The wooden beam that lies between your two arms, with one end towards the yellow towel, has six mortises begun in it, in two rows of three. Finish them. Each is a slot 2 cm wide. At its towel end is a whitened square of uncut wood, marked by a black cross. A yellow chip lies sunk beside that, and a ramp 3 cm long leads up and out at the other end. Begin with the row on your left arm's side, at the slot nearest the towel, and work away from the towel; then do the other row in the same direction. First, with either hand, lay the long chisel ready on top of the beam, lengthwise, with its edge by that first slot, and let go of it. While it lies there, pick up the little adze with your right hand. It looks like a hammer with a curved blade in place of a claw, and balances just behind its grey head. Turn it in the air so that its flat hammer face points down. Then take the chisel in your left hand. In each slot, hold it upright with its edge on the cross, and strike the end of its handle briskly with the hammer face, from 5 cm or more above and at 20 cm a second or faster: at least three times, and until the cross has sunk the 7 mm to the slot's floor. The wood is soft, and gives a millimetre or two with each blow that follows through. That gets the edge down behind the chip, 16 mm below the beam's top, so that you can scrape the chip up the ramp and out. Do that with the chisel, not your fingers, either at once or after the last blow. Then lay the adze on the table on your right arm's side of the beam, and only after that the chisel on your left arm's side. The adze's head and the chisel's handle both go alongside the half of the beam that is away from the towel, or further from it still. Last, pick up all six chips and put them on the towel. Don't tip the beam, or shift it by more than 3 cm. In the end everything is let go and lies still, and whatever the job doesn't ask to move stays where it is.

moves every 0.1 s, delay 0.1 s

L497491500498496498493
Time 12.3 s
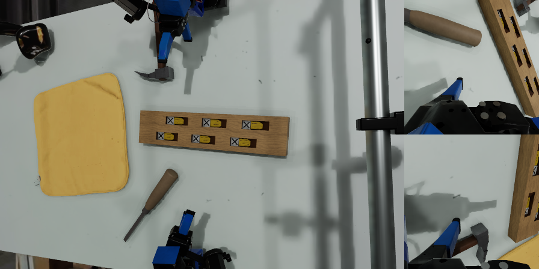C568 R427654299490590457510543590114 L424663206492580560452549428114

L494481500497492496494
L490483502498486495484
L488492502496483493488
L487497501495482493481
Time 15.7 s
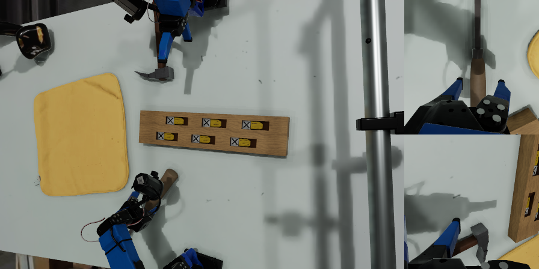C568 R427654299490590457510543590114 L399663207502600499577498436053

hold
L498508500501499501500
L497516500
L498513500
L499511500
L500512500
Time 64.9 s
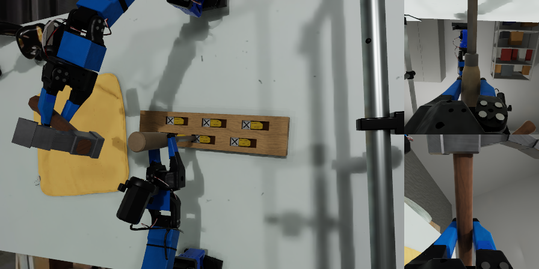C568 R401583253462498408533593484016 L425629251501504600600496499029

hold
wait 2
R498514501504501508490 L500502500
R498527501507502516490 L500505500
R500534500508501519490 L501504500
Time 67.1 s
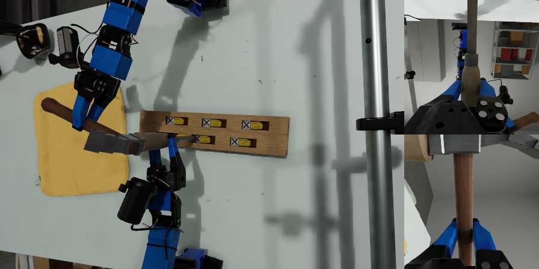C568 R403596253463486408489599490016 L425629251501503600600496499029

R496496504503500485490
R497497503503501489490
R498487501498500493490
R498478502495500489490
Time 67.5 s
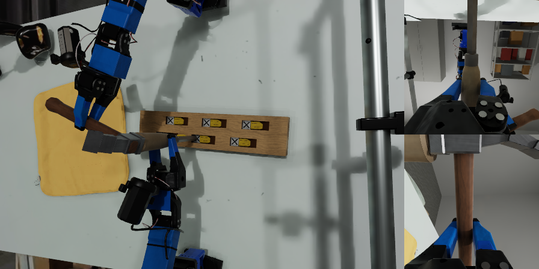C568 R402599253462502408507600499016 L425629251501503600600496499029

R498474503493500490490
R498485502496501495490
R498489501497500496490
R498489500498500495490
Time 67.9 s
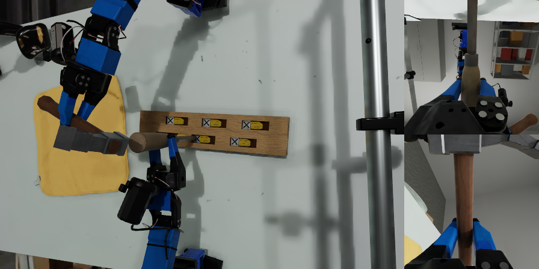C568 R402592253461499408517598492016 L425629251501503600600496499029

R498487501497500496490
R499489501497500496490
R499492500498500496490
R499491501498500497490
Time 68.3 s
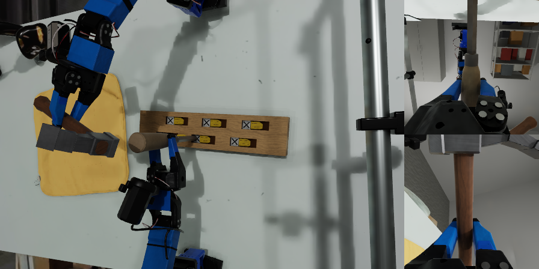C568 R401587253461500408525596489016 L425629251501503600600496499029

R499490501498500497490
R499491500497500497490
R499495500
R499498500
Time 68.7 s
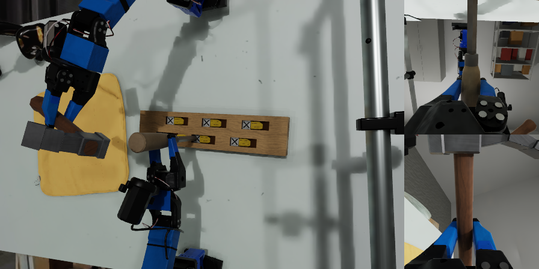C568 R401585253461498408529595486016 L425629251501503600600496499029

hold
hold
hold
R499512500503501507490 L500502500
R499526500507502515490 L499504500
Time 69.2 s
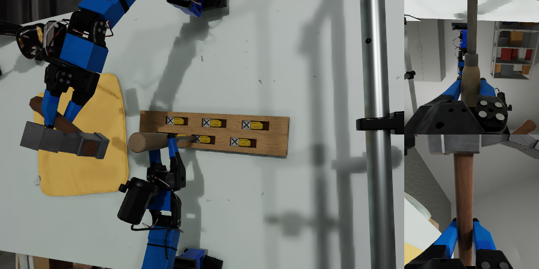C568 R401586253461497408525596487016 L425629251501503600600496499029

R500535500509501519490 L499504500
R501534499508501519490 L500503500
R502532496507500519490 L500503500
R503533493507499519490 L499503500
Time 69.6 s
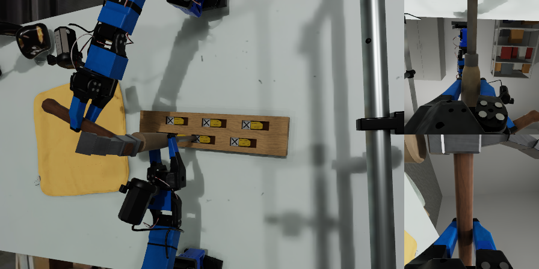C568 R402598252462495408497600496016 L425629251501502600600496499029

R501512498504500503490 L500503500
R498495504503500486490 L500503500
R498496503503500489490
R499487502498500492490
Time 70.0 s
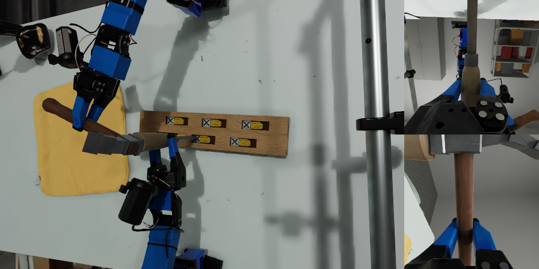C568 R402599253461498408500600498016 L425629251501501600600496499029

R498478503495500489490
R498474503493500491490
R498487501497500495490
R499491500498500496490
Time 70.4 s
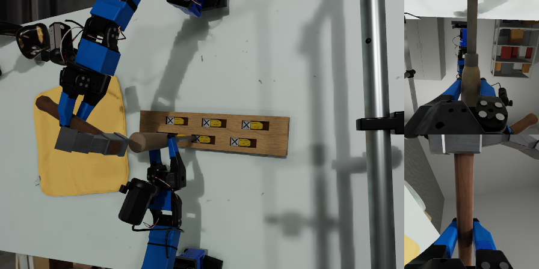C568 R401591253461499408514599492016 L425629251501501600600496499029

R499490500498500494490
R500487501497500495490
R499489501497500496490
R499492500498500496490
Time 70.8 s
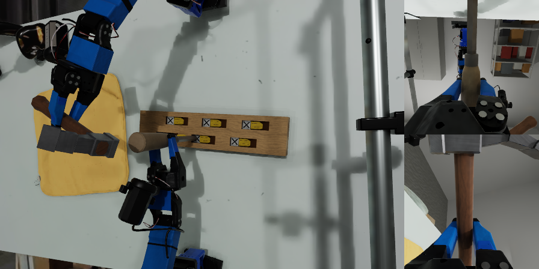C568 R401587253461499408522597489016 L425629251501501600600496499029

R500492500498500497490
R500492500498500497490
R500492500498500497490
R500495500
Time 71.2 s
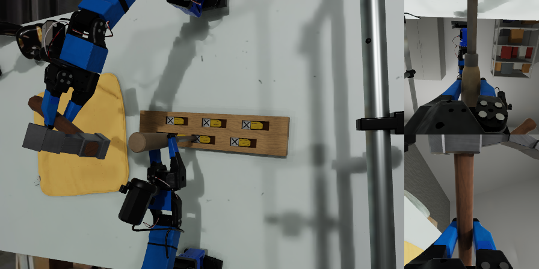C568 R401584253461499408527595487016 L425629251501501600600496499029

hold
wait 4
L504490500503501501490
L508480500505503501490
L507483500504502501490
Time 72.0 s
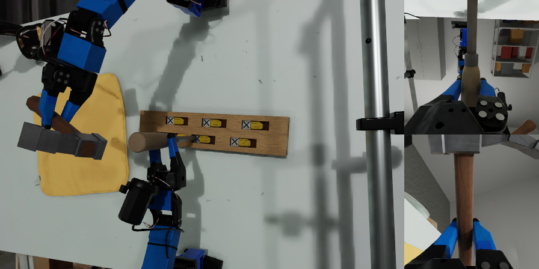C568 R401584253461499408527595487016 L425629251501503600600496499029

L504485499505502500490
L504486499506501500490
L504486499506502500490
L504486499506501500490
L504486499506502500490
L503487499505501500490
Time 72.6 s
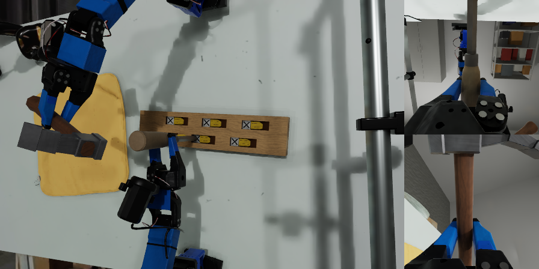C568 R401584253461498408527595487016 L426629251501504600600497499029

L503491499503501500490
L502492500503501500490
L500494500
L499494500
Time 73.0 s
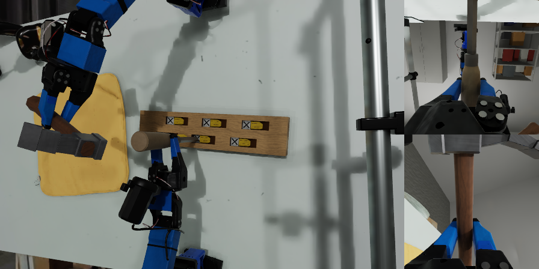C568 R401584253461498408527595487016 L427629251503504600600497497029

L499495500
L499495500
L499496500
L499497500
hold
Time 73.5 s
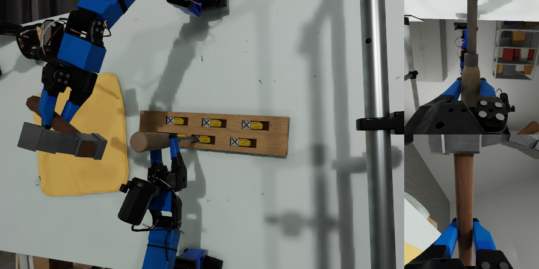C568 R401584253461498408527595487016 L427628251503503600600497497029

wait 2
L502504501499501500490
L505509502497502500490
L511508502497504500490
L516506501498506500490
L517500499499506500490
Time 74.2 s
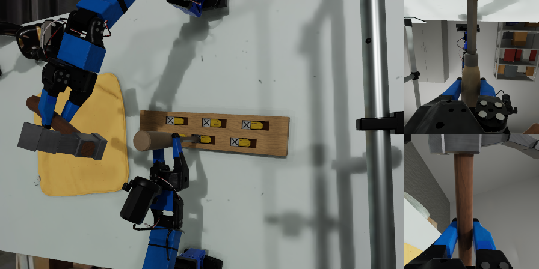C568 R401584253461498408527595487016 L430629251507504600600497493029

L514495497501505500490
L515493496502506500490
L516493496501506500490
L514496496500505500490
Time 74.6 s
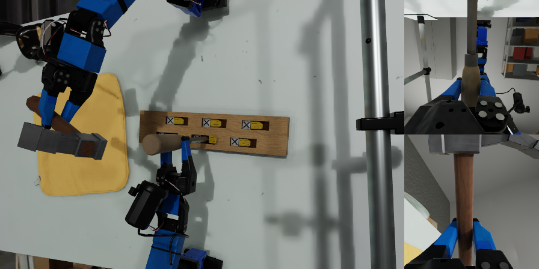C568 R401584253461498408527595487016 L435626250513502599599497487029

L514496497501505500490
L508492495502503500490
L502488494503501500490
L512490498501504500490
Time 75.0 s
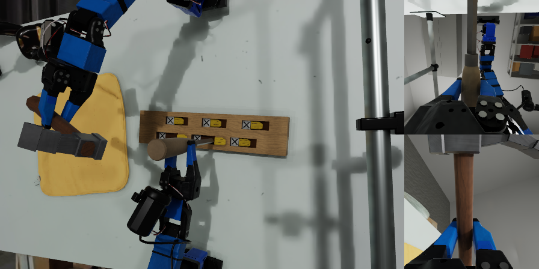C568 R401584253461498408527595487016 L438623248518499598598497482029

L523498503497508501490
L517501502497506501490
L513504502497504502490
L516503503497505502490
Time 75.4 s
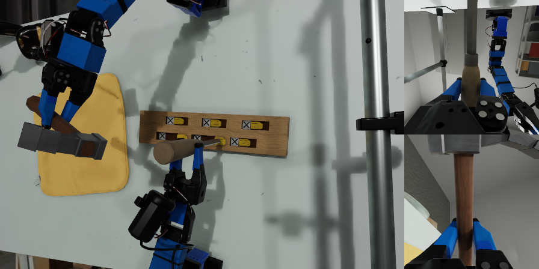C568 R401584253461498408527595487016 L444620248525499597597497475029

L517503503497506502490
L510504502497503501490
L508506501498503501490
L509508501498503501490
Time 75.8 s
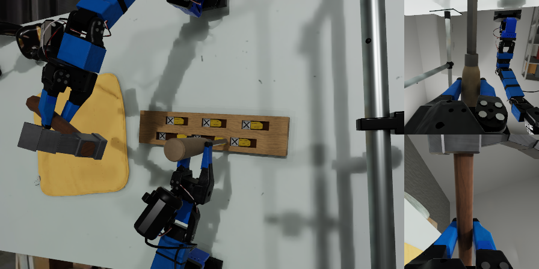C568 R401584253461498408527595487016 L449620249531501595595497469029

L509508501499503501490
L508505501500503501490
L509506500499503501490
L509507500499503501490
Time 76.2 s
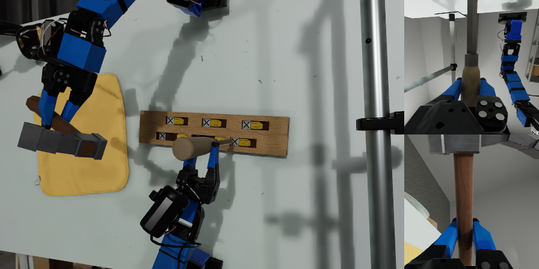C568 R401584253461498408527595487016 L452622249534503594594497466029

L507506500
L504505501
L503504501
L503505500
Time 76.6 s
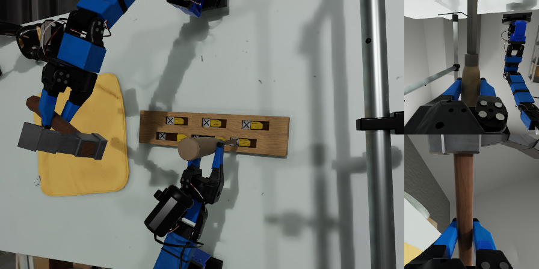C568 R401584253461498408527595487016 L454622249535502594594497465029

L502504500
L502504500
L502504500
L501503500
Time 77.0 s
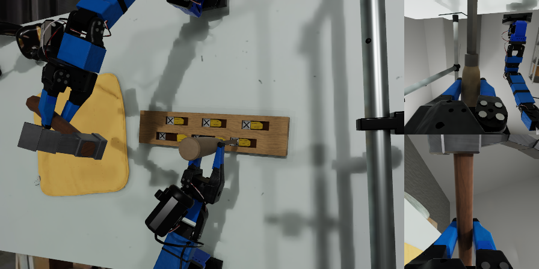C568 R401584253461498408527595487016 L454623249536502593593497464029

L501503500
hold
hold
hold
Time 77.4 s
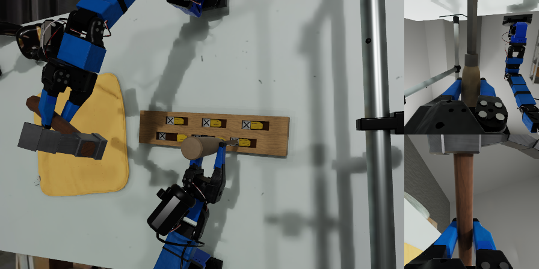C568 R401584253461498408527595487016 L454623249536503593593498464029

hold
R511498496500496499490 L498502500
R524496492500491498490 L494506501500498500490
R530495489499488498490 L492507501500497501490
R530495489499488499490 L492507501
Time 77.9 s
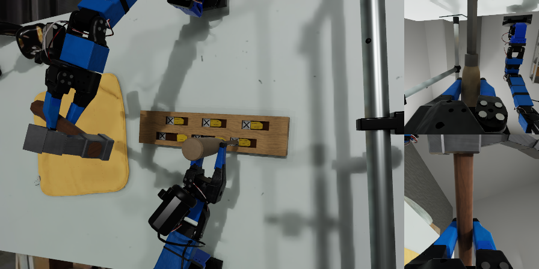C568 R408582251469498405530595489016 L454625248536502593593499464029

R528496489500489499490 L490506502499496500490
R525496490500490499490 L489505502499496500490
R518497494500493499490 L492503502
R515498495500494499490 L494504502
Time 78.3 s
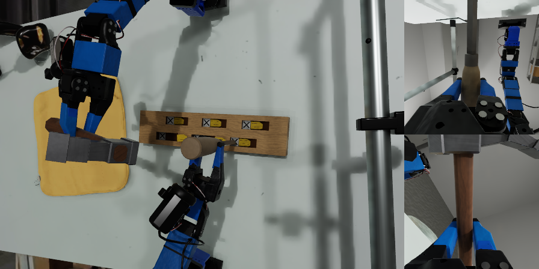C568 R417581247481499402533594492016 L452627249533503594594499467029

R514498495500495499490 L496505501498498500490
R513499495500495499490 L496504501
R510499497500496499490 L496504501
R509499497500497500490 L496504501498499500490
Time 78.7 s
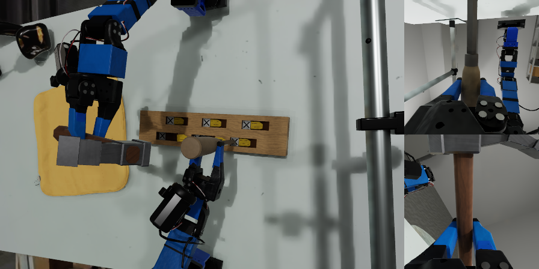C568 R422580245487499401535594495016 L452627249533503594594499467029

R508498497500497500490 L496505501
R505500498 L496508501497499501490
R502500500 L496511501495498501490
L496512501495498501490
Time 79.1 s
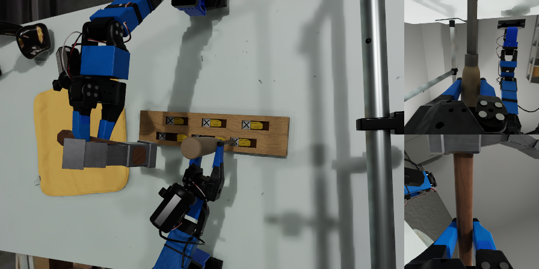C568 R424579244490499401535594495016 L452627249533503594594499467029

L496511501495498501490
L496510501496498501490
L496509501496498501490
L496508501496498501490
L496509501496498501490
L496509501496498501490
L496507501497499501490
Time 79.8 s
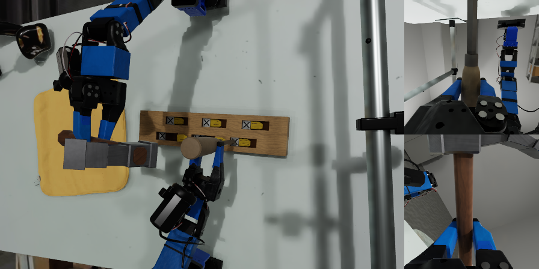C568 R424580244490499401535594496016 L452627249533503594594499467029

L497506501497499500490
L497505501
L497504501
L498504501
L498503501
L498503501
L499502501
L499502500
L499502500
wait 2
R501513499500500507490
R501515500501500508490
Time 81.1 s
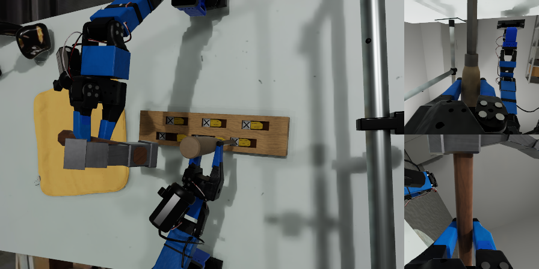C568 R424580244490496401532594493016 L452627249533503594594498467029

R503527500504500512490
R502515500500500510490
R502521500501500512490
R502528499500500518490
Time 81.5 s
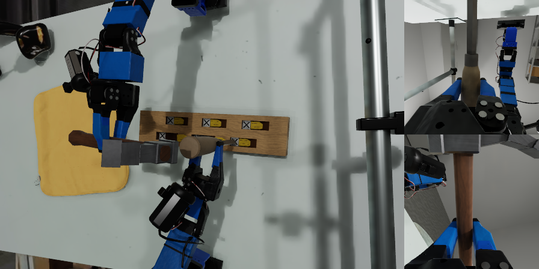C568 R425589244491497400517598496016 L452627249533503594594498467029

R504537495503500519490
R506536492503499519490
R501505499500500503490
R497489503504500487490
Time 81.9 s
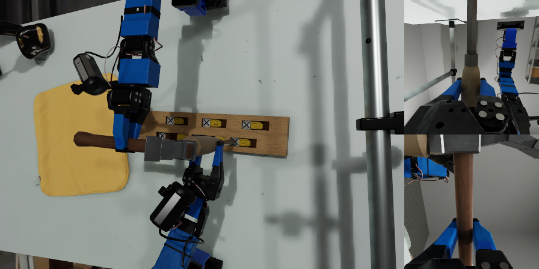C568 R426597244492494401498600495016 L451628249533504594595498467029

R496477502503500482490
R496464502497500481490 L500498500
R497464501496500481490
R498467499498500482490
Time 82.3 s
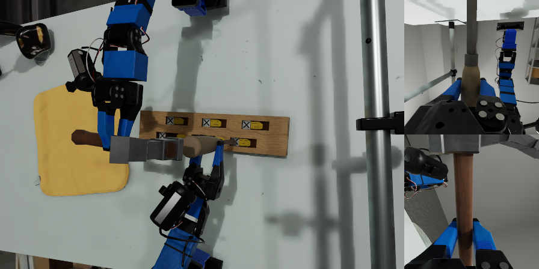C568 R426586245492499400527596497016 L451628249533504594595498467029

R498495499500501499490
R499522499500501514490
R500539497504502519490
R501540497503501520490
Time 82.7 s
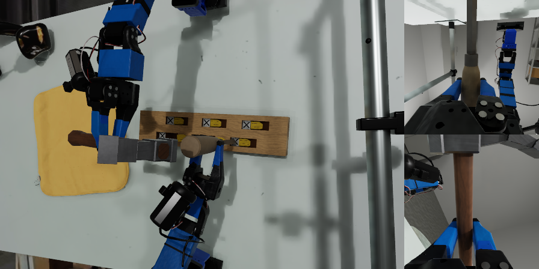C568 R426589244492499400521598497016 L451628249533504594595498467029

R502533497501500520490
R503533494502500520490
R500507499501500503490
R496491502505500486490
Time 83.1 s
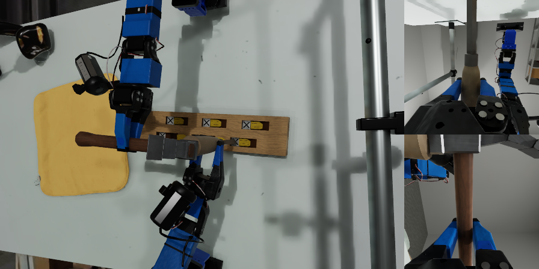C568 R427597244492493401498600493016 L451629249532504594595498468029

R495481501504500482490
R495466502497501482490
R497463501496500481490
R498467499498500481490
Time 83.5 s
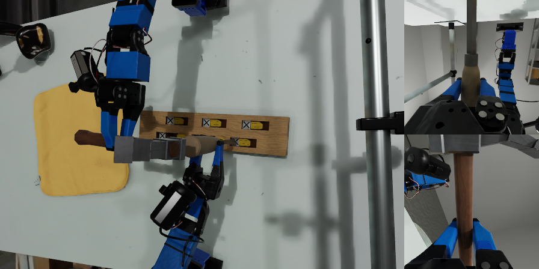C568 R426587245492499400527596497016 L451629249532504595595498468029

R499495498500500499490
R498524498500502516490
R499541497504502520490
R501541497504501519490
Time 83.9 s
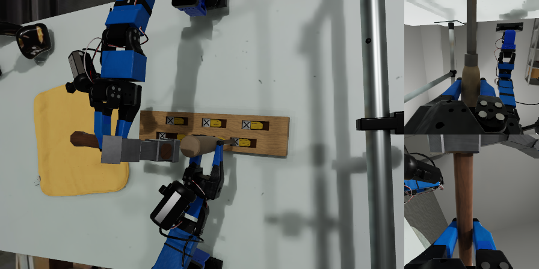C568 R426593243492500400517599499016 L451629249532504595595498468029

R503531497501500519490
R504532494502500520490
R499509499501500503490
R495492503505501486490
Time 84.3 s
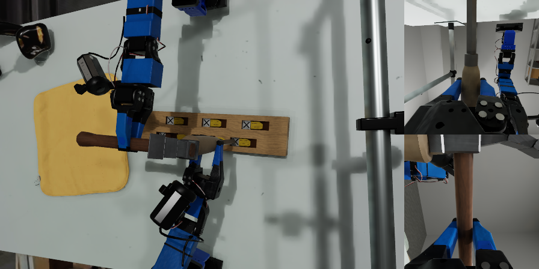C568 R427597244492491401497600491016 L451629249532505595595498468029

R494480502504500482490
R495468501498501482490
R497462501496500482490
R498466499498499482490
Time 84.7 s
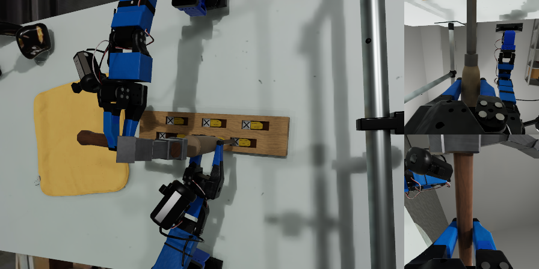C568 R426590245492499400524597497016 L451629249532505595595498468029

R499481498499500490490
R499494499
R498504497
R499503498
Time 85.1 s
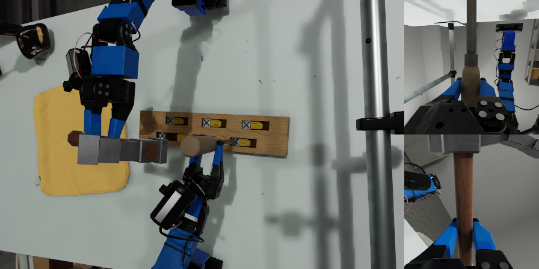C568 R426583245492498400535593495016 L451629249532505595595498468029

R499503498
R498502498
R499502498
hold
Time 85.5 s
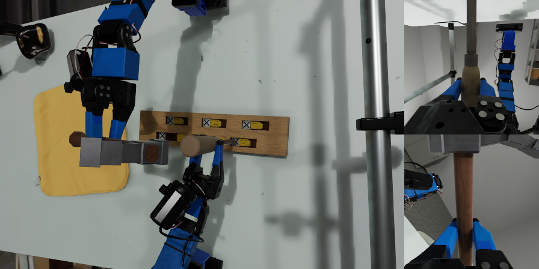C568 R426584244492499400535593497016 L451629249532505595595498468029

hold
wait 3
R499514502501501508490
R499528503501502517490
R501535502502501520490
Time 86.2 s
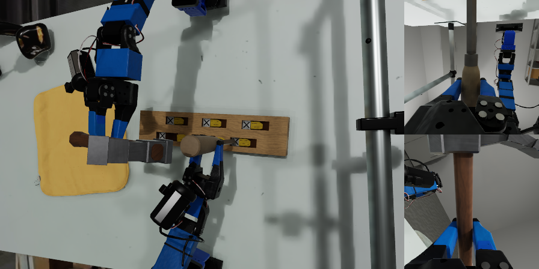C568 R426589244492499400524597497016 L451629249532505595595498468029

R502535501502501520490
R503532498501500520490
R505534494502500519490
R501510499502500504490
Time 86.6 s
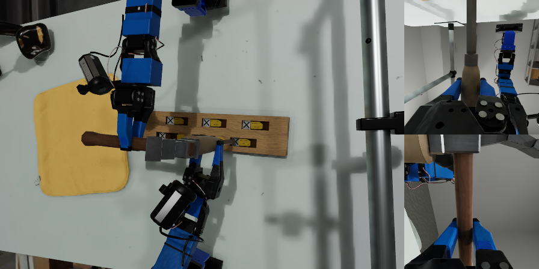C568 R427597245493489401495599489016 L451629249532505595595498468029

R496494504506501490490
R495481504504501484490
R495470503499500482490
R496460503495500481490
